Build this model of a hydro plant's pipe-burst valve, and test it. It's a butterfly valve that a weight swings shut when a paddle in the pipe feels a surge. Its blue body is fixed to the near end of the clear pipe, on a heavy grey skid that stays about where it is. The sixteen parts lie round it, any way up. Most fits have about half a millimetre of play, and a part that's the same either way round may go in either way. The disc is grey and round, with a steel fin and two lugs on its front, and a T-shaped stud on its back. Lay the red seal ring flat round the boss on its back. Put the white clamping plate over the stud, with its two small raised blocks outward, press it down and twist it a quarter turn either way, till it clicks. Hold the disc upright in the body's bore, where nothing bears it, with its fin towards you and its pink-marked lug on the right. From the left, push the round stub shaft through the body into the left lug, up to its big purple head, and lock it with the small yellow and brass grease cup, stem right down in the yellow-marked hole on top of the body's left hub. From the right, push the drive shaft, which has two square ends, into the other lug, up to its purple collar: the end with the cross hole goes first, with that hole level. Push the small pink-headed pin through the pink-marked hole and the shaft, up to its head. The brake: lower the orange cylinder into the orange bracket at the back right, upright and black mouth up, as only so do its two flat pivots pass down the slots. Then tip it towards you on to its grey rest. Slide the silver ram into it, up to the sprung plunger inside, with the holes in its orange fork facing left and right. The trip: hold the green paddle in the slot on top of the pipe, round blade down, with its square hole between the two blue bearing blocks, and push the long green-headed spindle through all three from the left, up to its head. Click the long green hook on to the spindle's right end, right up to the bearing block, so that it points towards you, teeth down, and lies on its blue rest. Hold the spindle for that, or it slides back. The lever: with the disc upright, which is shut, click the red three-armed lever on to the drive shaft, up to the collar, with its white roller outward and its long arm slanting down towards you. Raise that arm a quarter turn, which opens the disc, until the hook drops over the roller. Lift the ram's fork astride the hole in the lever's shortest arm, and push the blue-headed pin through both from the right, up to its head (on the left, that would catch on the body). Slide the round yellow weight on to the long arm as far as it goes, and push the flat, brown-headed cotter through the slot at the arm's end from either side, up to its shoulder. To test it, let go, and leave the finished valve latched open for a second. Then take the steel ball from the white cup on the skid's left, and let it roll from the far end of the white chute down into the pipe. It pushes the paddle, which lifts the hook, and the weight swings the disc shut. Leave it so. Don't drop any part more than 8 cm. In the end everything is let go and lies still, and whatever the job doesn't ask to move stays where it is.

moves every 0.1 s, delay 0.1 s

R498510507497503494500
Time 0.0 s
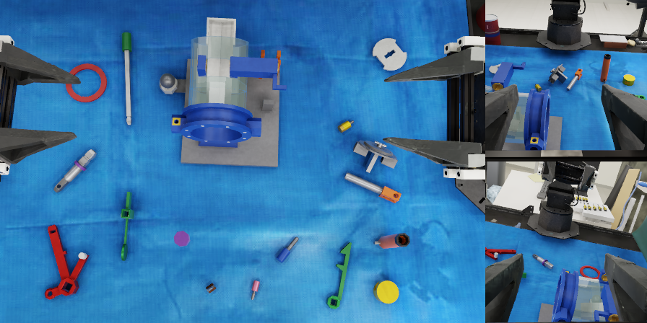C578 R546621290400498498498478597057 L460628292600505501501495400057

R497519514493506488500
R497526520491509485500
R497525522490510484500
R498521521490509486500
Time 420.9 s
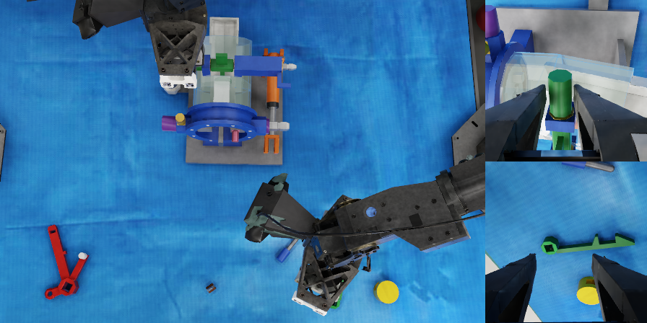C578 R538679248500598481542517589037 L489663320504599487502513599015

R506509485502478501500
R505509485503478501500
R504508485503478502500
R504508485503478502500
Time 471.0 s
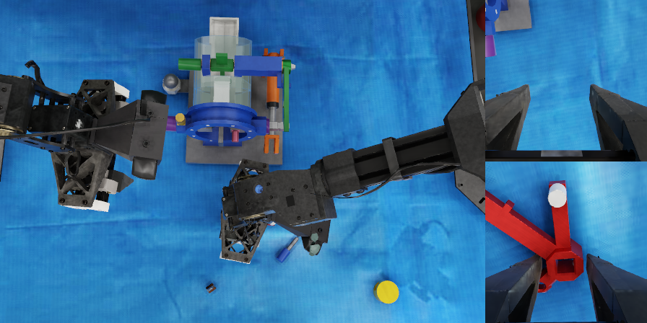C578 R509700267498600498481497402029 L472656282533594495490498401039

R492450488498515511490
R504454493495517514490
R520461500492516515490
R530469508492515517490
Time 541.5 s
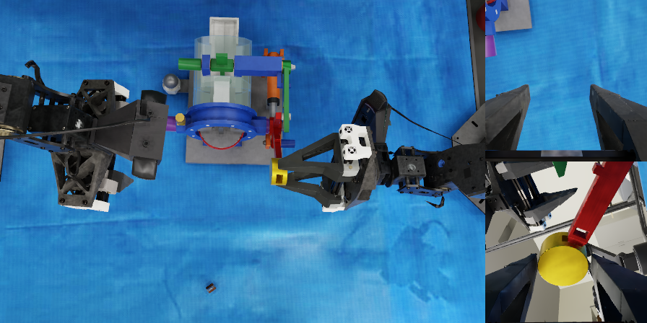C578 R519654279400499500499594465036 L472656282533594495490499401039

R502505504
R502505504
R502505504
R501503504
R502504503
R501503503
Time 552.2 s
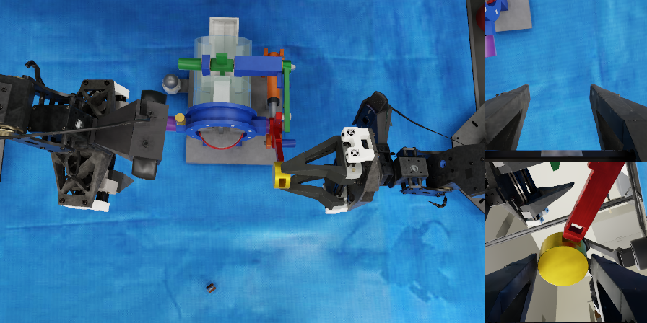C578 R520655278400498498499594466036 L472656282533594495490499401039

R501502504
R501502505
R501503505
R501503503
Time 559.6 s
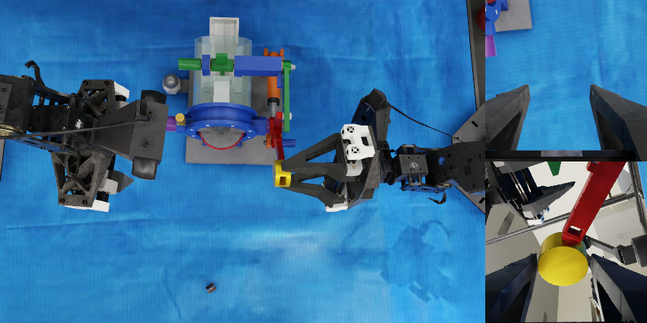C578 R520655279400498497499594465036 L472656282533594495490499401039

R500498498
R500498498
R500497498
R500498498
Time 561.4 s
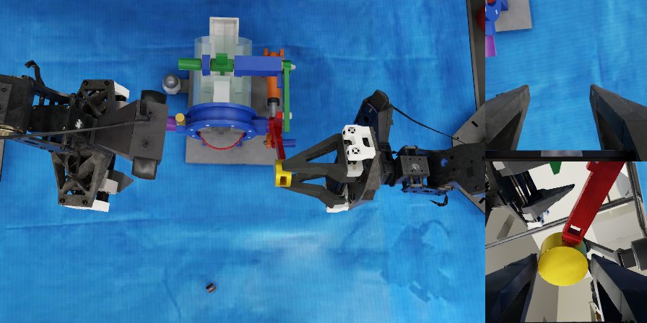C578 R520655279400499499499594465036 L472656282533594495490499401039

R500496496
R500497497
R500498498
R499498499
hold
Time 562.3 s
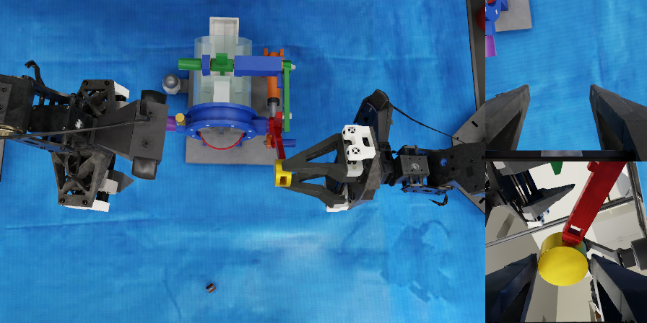C578 R520655279400498498499594466036 L472656282533594495490499401039

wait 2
R500497497
R500497496
R500495494
R500494493
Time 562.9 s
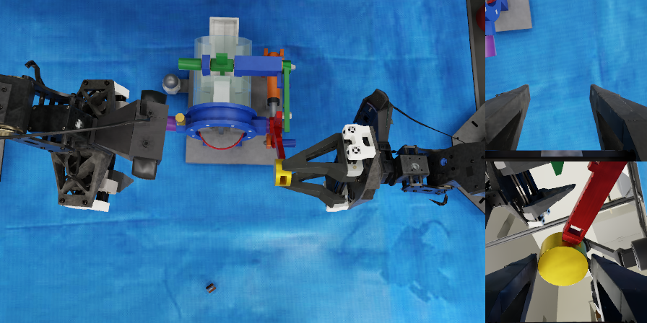C578 R520655279400498498499594466036 L472656282533594495490499401039

R501494493
R500494494
R500494493
R500494493
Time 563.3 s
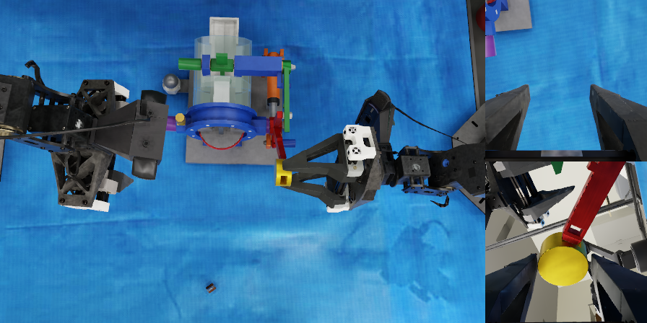C578 R521655279400499500499594465036 L472656282533594495490499401039

R499494493
R500494493
R500495493
R500495493
R500495493
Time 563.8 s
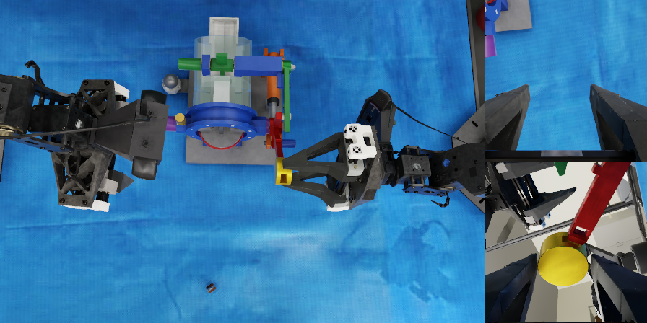C578 R521654280400499500499594466036 L472656282533594495490499401039

R499496495
R499497496
R499499498
R499498498
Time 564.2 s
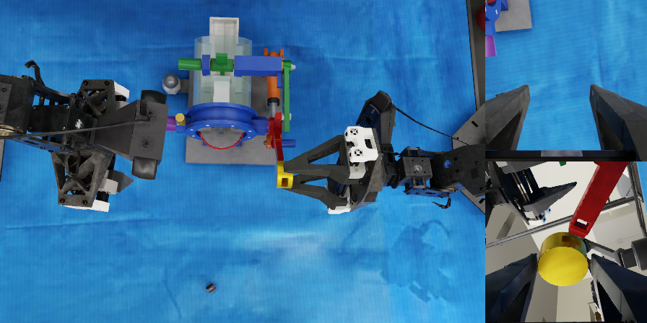C578 R521654278400499499499594466036 L472656282533594495490499401039

R499498499
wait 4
R500500501
R500501501
R499501502
R499503504
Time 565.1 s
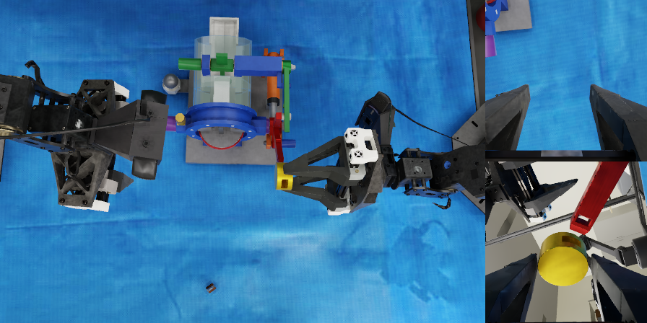C578 R521653278400498498499594466036 L472656282533594495490499401039

R499504504
R499506506
R499506506
R500506505
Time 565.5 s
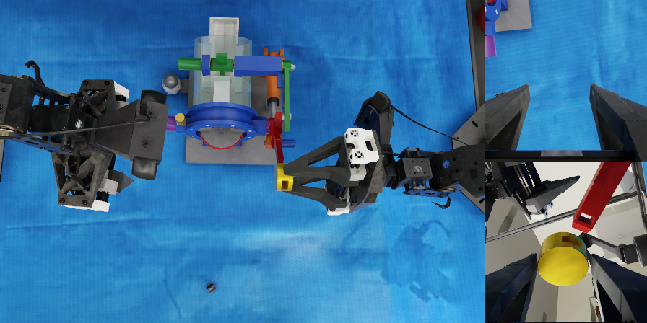C578 R521653277400497497498594466036 L472656282533594495490499401039

R499505504
R499505504
R500506505
R500505504
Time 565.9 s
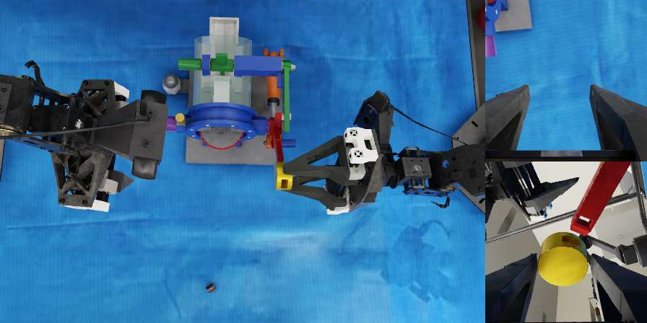C578 R520653278400497497498594466036 L472656282533594495490499401039

R500502503
R500502501
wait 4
R500500501
R500501501
R501501501
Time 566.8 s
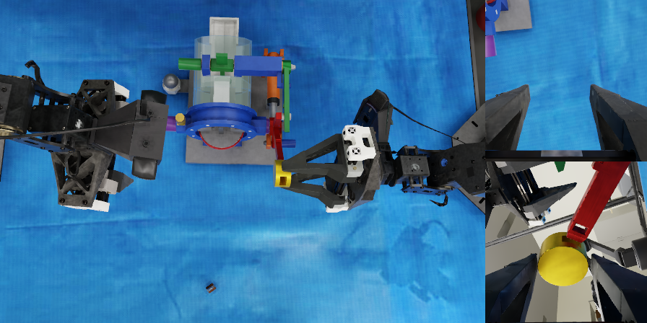C578 R520654279400498498499594466036 L472656282533594495490499401039

R501502501
R501502502
R501502502
R501503502
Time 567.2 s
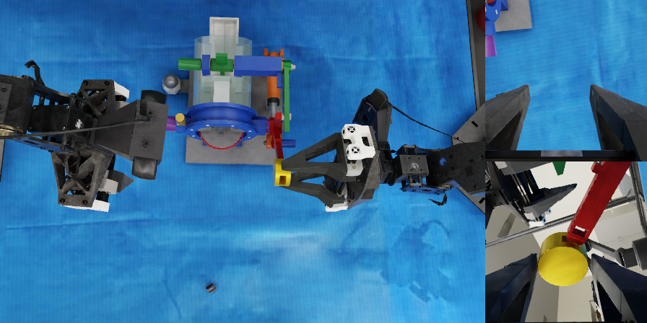C578 R520654279400498498498594466036 L472656282533594495490499401039

R501503502
R501502502
R502502501
R502502500
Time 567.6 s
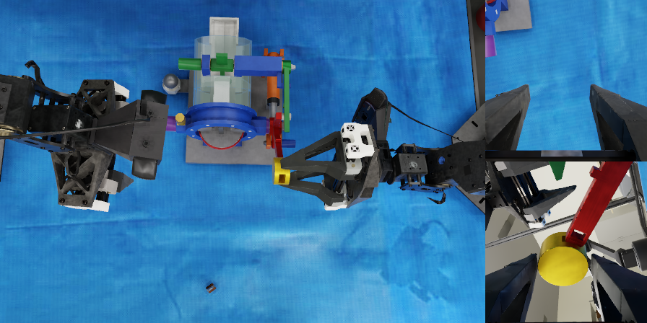C578 R520655280400498498498594466036 L472656282533594495490499401039

R502501501
R502502501
R502502501
R502502500
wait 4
R499501501500500500507
R499501502499501500500
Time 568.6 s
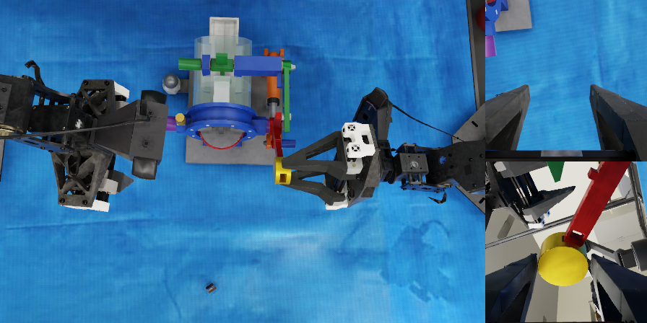C578 R520655280400498498499594466036 L472656282533594495490499401039

R499502504
R499504506499502499500
R499505507
R500506508
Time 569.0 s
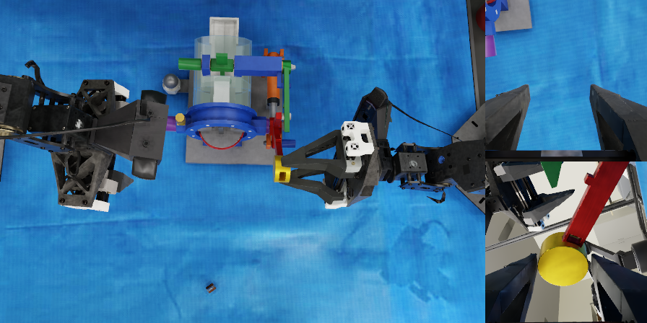C578 R520656281400498499499594465036 L472656282533594495490499401039

R500505506
R500504505
R500504506
R500504505
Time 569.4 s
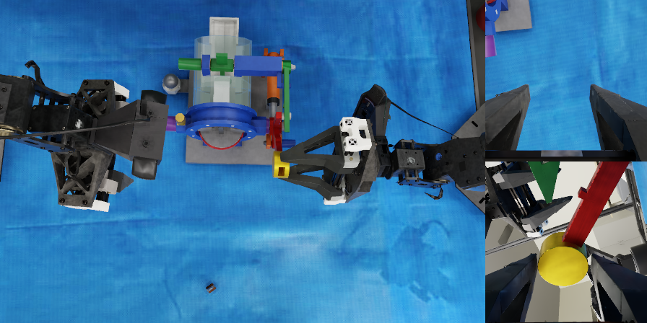C578 R520657283400499500499593465036 L472656282533594495490499401039

R500503504
R500501502
hold
hold
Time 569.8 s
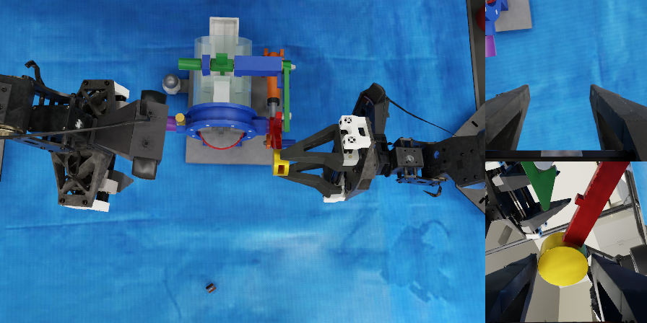C578 R520658283400499500499594465036 L472656282533594495490499401039

hold
R500503504
R500506507499500500500
R500508510
R500508510
R500506508
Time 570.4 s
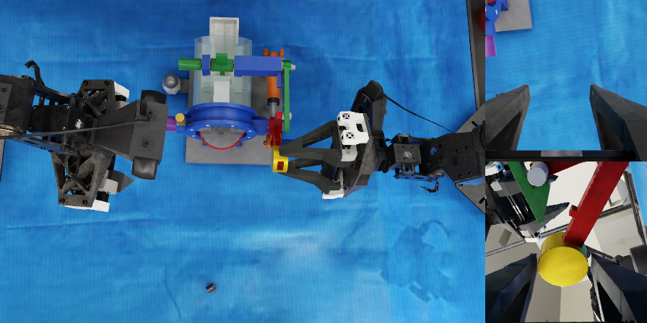C578 R520660285400499499499593464036 L472656282533594495490499401039

R500505507499501499500
R501506508
R501505507
R500503506
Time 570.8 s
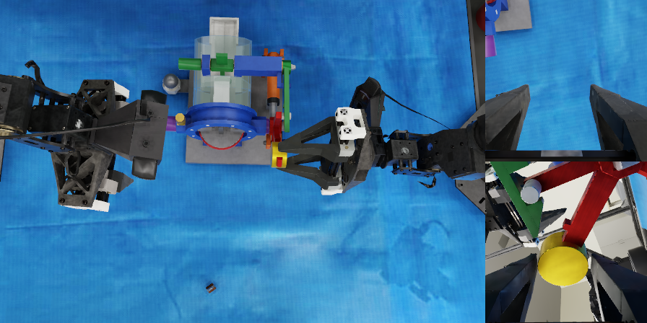C578 R520661287400499499500593463036 L472656282533594495490499401039

R501504505
R501504505
R501504505
R500503504
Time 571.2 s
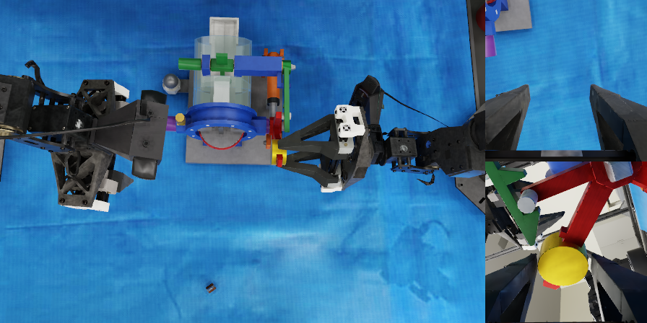C578 R520663288400499499500593463036 L472656282533594495490499401039

R500502504
R500501503
R500501502
R501501502
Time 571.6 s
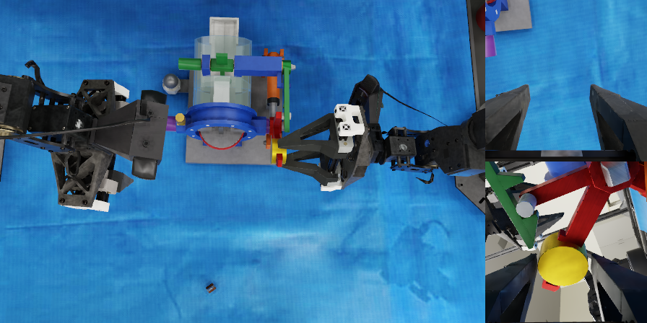C578 R520663288400499499500593463036 L472656282533594495490499401039

R500501502
R500501502
R500501502
R500501502
R500500502
R500501502
R500500502
R500500502
R500500502
hold
R500500501500500500490 L506506489500494503500
R499498500 L512513479499489505500
R499499500500500500514 L517516469499487506500
R499499501500500500511 L518517467499486506500
R500498499500500501506 L514512476499490505500
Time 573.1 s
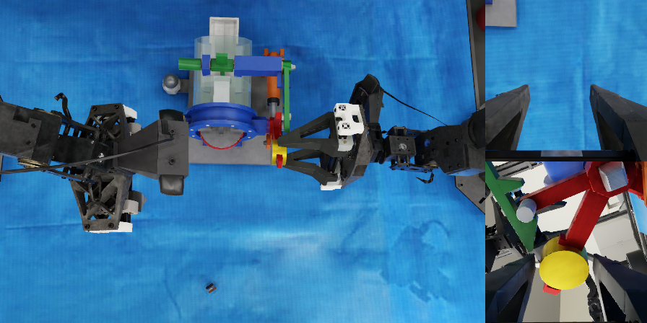C578 R520663290400500501500593463043 L476661275528596498505497400039

R499496492 L514512476499490505500
R499496489501496502500 L517513474499487505500
R500497490501496501500 L514511476499490504500
R508497492 L514511475499490505500
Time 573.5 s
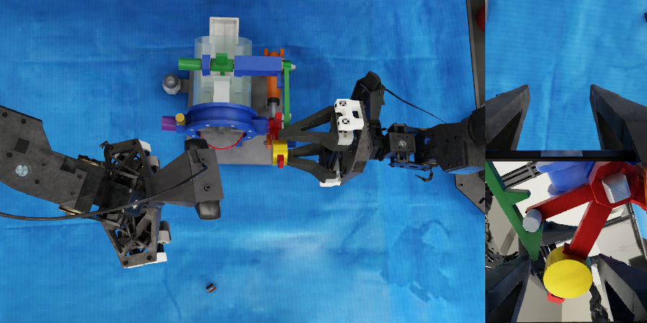C578 R520663291400500502499593463046 L480665267522598500519496402039

R516498496 L517513473499487505500
R516499497 L513511477499489504500
R518499499 L513511475499489505500
R522499499 L516512472498487505500
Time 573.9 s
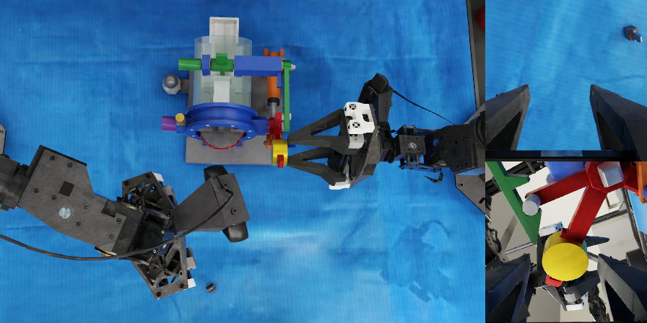C578 R524663289400500500500593463046 L485671258515599502535496407039

R518499499 L514510477499489504500
R511499499 L512509476499491504483
R505499500 L512507478499490504483
R503499500 L512507479498490504490
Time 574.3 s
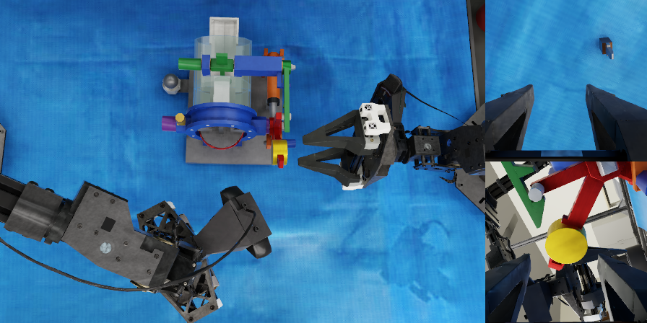C578 R528663289400499500499593463046 L490676250508600502549498413029

R502499500 L509504483499493503500
R502500500 L507502487499494502500
R502500500 L506500487499495501500
L506500489499495501500
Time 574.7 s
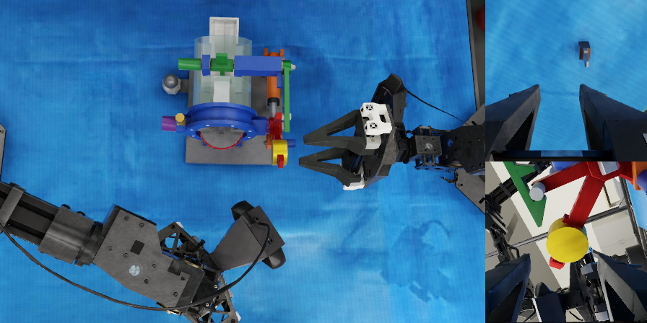C578 R529663289400499500499593463046 L494680244504600501557499418023

L505499490499496501500
L504498491499497501500
L504498492500497501500
L504498491500497501500
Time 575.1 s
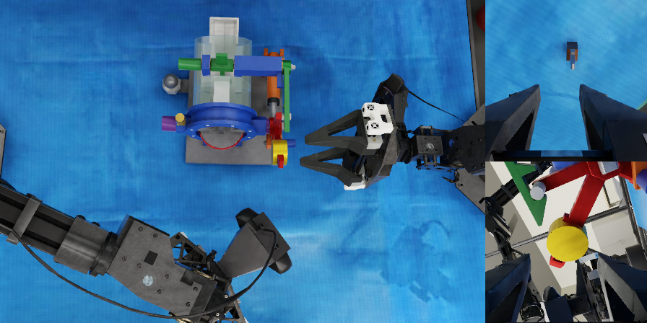C578 R529663289400499500499593463046 L495681242501600501561500421023

L503498492499497500500
L502496494
L501495496
L502494498
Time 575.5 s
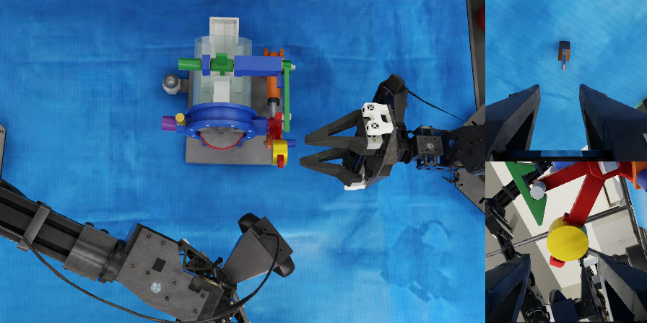C578 R529663289400499499499593463046 L496682240500600501564501423023

L501494498
L501494498
L501493498
L501494498
L501495499
L500496499
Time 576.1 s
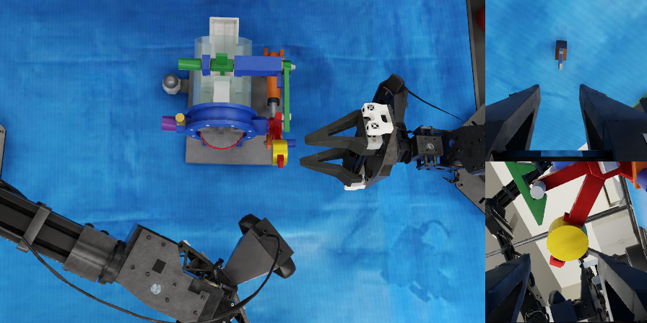C578 R529663289400499499499593463046 L496682239500600500564500423023

L501496500
L501496500
L500496500
L500496500
L500498500
hold
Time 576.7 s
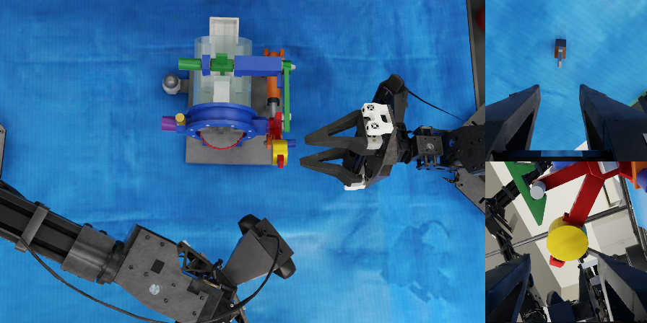C578 R529663289400499499499593463046 L496681239501600500564500423023

hold
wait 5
L500512502501503501500
L499521502500505501500
L499523502500505501500
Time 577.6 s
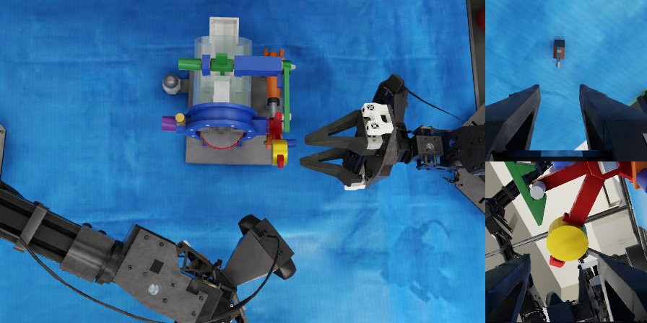C578 R529663289400499499499593463046 L497681239502600500562499422023

L498526502501504502500
L498526503501502502500
L498525503
L498522503
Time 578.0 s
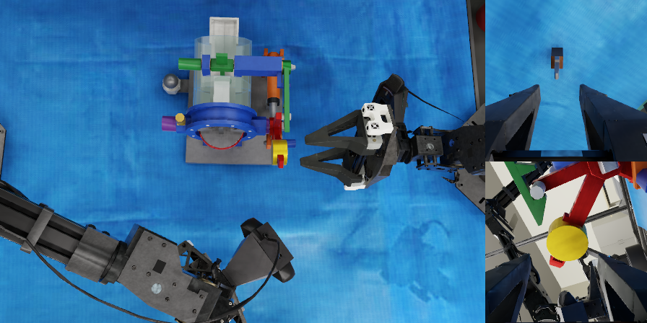C578 R529663289400499499499593463046 L497686239503600499560498420023

L499520503
L498520503
L498520503
L498517503
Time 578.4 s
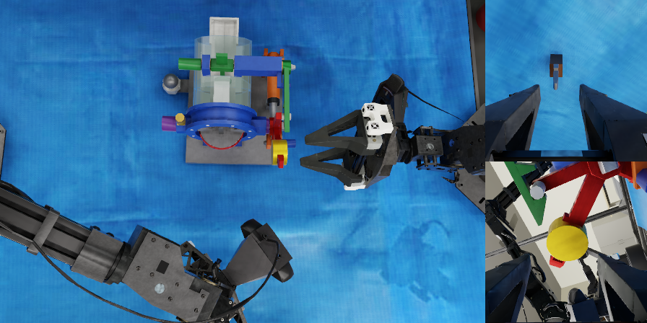C578 R529663289400499499499593463046 L497690239503600499559498420023

L498515503
L497516503
L497515503
L497513503
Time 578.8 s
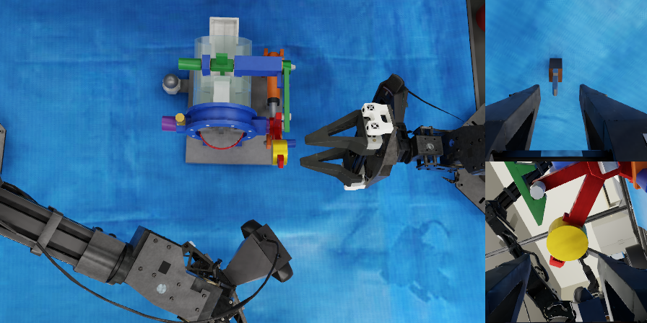C578 R529663289400499499499593463046 L497692239503600499559498420023

L497511503
L497511503
L497511504501501503477
L497511504501501503477
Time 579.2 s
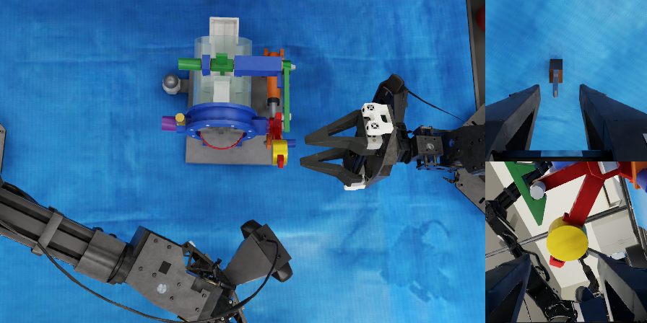C578 R529663289400499499499593463046 L497692239503600499559498419017

L499507502501500502490
L499506501
L499506501
L499506501
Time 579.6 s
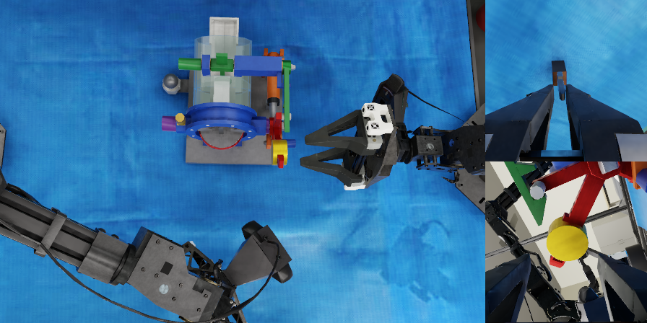C578 R529663289400499499499593463046 L497693239502600500558499419003

L498506501
L498506501
L498506501
L499505501
L499505502
L498506501
L498506501
L498506501
L499505502
L499505501
L499505501
L498506501
L498506501
L499505502
L499505501
L499506501
L499505501
L498507502
L498506501
R500485500 L500490503500500500498
R501470500 L502476504499499499498
R501452500 L514462513497498491498
R501445499 L528448520493497483498
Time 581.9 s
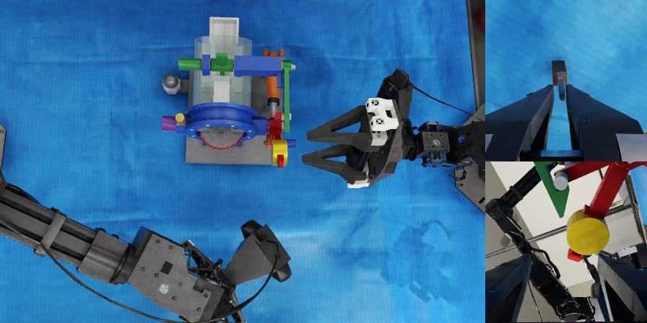C578 R529656289400499500500593463046 L496691240501600500559500419003

R501443496505500501500 L533447526492496478498
R500443491510500502500 L531453528492496477498
R501456487515501503500 L526459524493497476498
R503469484517501504500 L523463521493498476498
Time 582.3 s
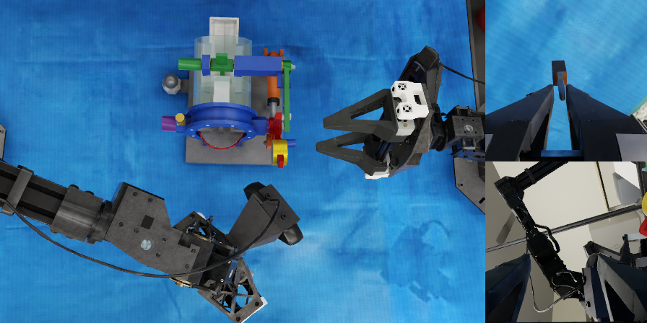C578 R531639288400499501499596472046 L505678248523597493560480422003

R503480484518501504500 L520465519493499476498
R503485484519501504500 L518466519493499476498
R502490484519501504483 L517467519493498476498
R503492484519501504483 L516467518493497476498
